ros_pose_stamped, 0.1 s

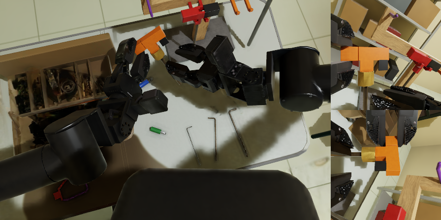R 448 -71 131, 67 56 -49, 65 -76 2, 31. L 479 25 172, 87 -41 -26, -43 -41 -80, 26. Camera 156 24 780, 23 -5 -97, -23 -97 0
right_pose: {position: {x: 0.4482, y: -0.0709, z: 0.1307}, orientation: {x: -0.806, y: -0.305, z: -0.478, w: 0.166}}
right_gripper: {position: 0.0315}
left_pose: {position: {x: 0.4791, y: 0.0253, z: 0.1718}, orientation: {x: -0.601, y: 0.519, z: -0.585, w: 0.163}}
left_gripper: {position: 0.0259}

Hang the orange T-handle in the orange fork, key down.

right_pose: {position: {x: 0.4483, y: -0.0709, z: 0.1306}, orientation: {x: -0.806, y: -0.305, z: -0.479, w: 0.166}}
right_gripper: {position: 0.0300}
left_pose: {position: {x: 0.4803, y: 0.0193, z: 0.1706}, orientation: {x: -0.597, y: 0.521, z: -0.584, w: 0.175}}
left_gripper: {position: 0.0000}
